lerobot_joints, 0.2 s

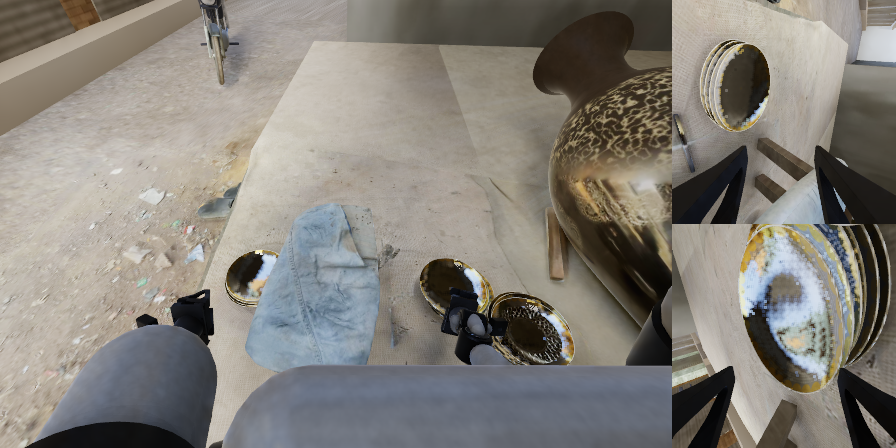R joints 10 14 -9 -68 113 -17 -2, 493 -278 124, 76 -24 -61, -58 17 -80, 78. L joints 37 31 21 -107 115 16 5, 424 371 253, 90 0 -44, 44 0 90, 49. Torso joints 178. Base. Camera 62 61 901, 69 0 -72, 0 -100 0
{"right_j1.pos": 10.2, "right_j2.pos": 14.4, "right_j3.pos": -9.3, "right_j4.pos": -67.5, "right_j5.pos": 113.3, "right_j6.pos": -16.6, "right_j7.pos": -2.3, "right_grip.pos": 86, "left_j1.pos": 36.9, "left_j2.pos": 31.2, "left_j3.pos": 21.1, "left_j4.pos": -106.8, "left_j5.pos": 114.7, "left_j6.pos": 15.5, "left_j7.pos": 5.5, "left_grip.pos": 54, "t1.pos": 178.3, "forward.pos": 0.0, "left.pos": 0.0, "turn_left.pos": 0.0}

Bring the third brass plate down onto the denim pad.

{"right_j1.pos": 17.5, "right_j2.pos": 21.1, "right_j3.pos": -10.1, "right_j4.pos": -84.2, "right_j5.pos": 113.6, "right_j6.pos": -19.2, "right_j7.pos": 1.7, "right_grip.pos": 88, "left_j1.pos": 36.9, "left_j2.pos": 31.2, "left_j3.pos": 21.1, "left_j4.pos": -106.8, "left_j5.pos": 114.7, "left_j6.pos": 15.5, "left_j7.pos": 5.5, "left_grip.pos": 56, "t1.pos": 178.3, "forward.pos": 0.0, "left.pos": 0.0, "turn_left.pos": 0.0}
